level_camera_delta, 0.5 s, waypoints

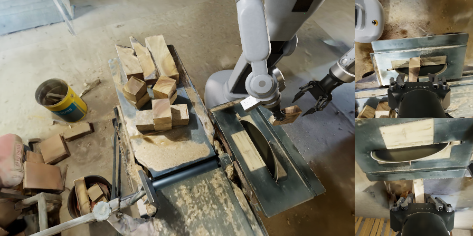R 432 721 370, 58 81 3, -21 11 97, 29. L 481 662 378, -23 96 -14, 28 -7 -96, 66. Camera 918, 0 89 45, 100 0 0

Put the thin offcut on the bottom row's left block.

R425505514502533501482 L561472517501500500499
